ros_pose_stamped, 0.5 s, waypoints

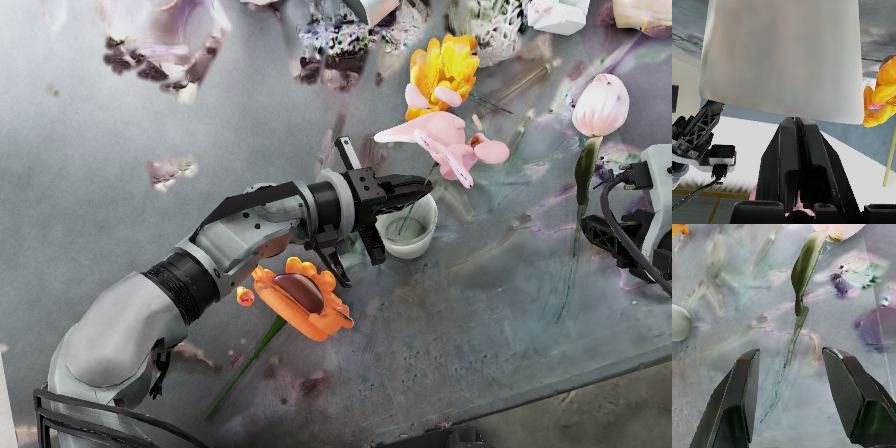R 334 -212 97, 43 31 -85, 15 -95 -27, 41. L 367 -29 96, 34 -83 -45, 89 44 -14, 0. Camera 149 5 854, 23 6 -97, 5 -100 -6
right_pose: {position: {x: 0.3343, y: -0.2119, z: 0.0971}, orientation: {x: -0.960, y: -0.042, z: -0.232, w: 0.152}}
right_gripper: {position: 0.0406}
left_pose: {position: {x: 0.3667, y: -0.0293, z: 0.0963}, orientation: {x: 0.418, y: 0.740, z: -0.328, w: 0.412}}
left_gripper: {position: 0.0004}

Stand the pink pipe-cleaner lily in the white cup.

right_pose: {position: {x: 0.3294, y: -0.2224, z: 0.0969}, orientation: {x: -0.953, y: 0.076, z: -0.209, w: 0.203}}
right_gripper: {position: 0.0402}
left_pose: {position: {x: 0.3677, y: -0.0315, z: 0.0981}, orientation: {x: 0.416, y: 0.740, z: -0.328, w: 0.413}}
left_gripper: {position: 0.0000}
